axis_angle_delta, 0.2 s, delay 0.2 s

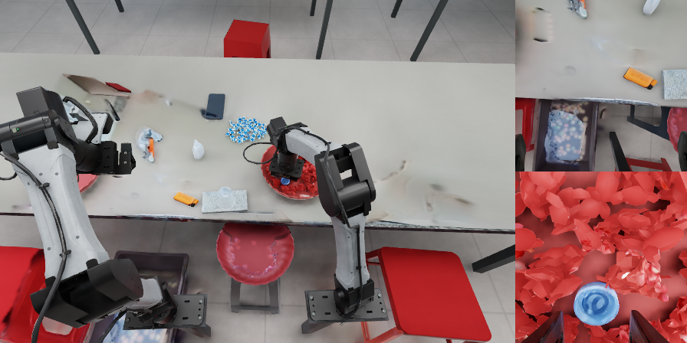R 401 -110 32, 9 -5 -99, -34 -94 1, 42. L 273 331 312, 45 0 -89, 1 -100 1, 98. Camera -113 4 844, 56 -2 -83, -3 -100 0

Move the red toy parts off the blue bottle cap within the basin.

right position: 0.0 0.0 0.9; rotation: 0.90 0.31 -0.29 0.6; gripper: 4.2
left rotation: -0.56 0.32 -0.77 0.1
